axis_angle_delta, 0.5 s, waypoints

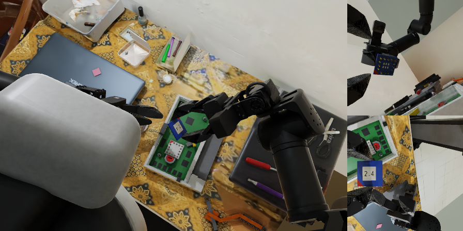R 313 -23 165, -49 53 -69, 33 85 42, 51. L 292 40 174, 29 -92 25, 62 -2 -79, 67. Camera 110 -155 977, 26 19 -95, 60 -80 0

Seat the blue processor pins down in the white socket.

right position: -2.0 -0.3 -5.2; rotation: -0.52 -0.72 0.46 41.3; gripper: 3.8
left position: 0.1 0.3 -0.2; rotation: 0.69 0.18 0.70 0.5; gripper: 6.8
